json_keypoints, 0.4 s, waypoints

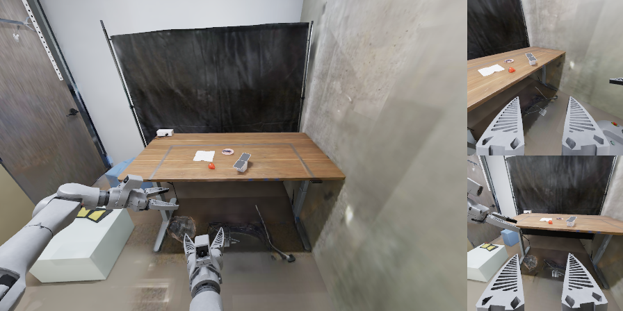R 455 135 101, 91 18 -37, 20 -98 0, 119. L 623 308 118, 50 -70 -50, -81 -58 0, 119. Base. Camera 51 26 679, 86 0 -51, -1 -100 0
{"right": {"points": [345.3, 113.8, 145.4, 441.0, 203.3, 100.3, 468.1, 67.4, 100.9]}, "left": {"points": [562.8, 392.7, 178.7, 566.5, 267.8, 118.5, 679.6, 348.6, 118.3]}, "base": [0.0, 0.0, 0.000]}

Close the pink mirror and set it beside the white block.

{"left": {"points": [562.8, 392.8, 178.6, 566.5, 268.0, 118.4, 679.5, 348.7, 118.2]}, "base": [14.3, 14.9, -0.026]}
